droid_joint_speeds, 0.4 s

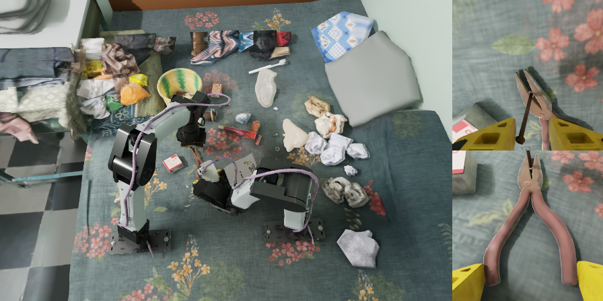R joints 68 102 29 25 34 31, 214 27 13, 73 30 -61, 40 -92 2, 70. L joints -30 116 88 -62 -1 -23, 329 70 63, 1 2 -100, -12 -99 -2, 25. Camera -169 -22 981, 45 -3 -89, -7 -100 -1

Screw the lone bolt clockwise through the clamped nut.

[0.00, 0.00, 0.00, 0.00, 0.00, 0.00, 0.27, 0.01, -0.01, -0.02, 0.00, 0.01, -2.10, 0.72]
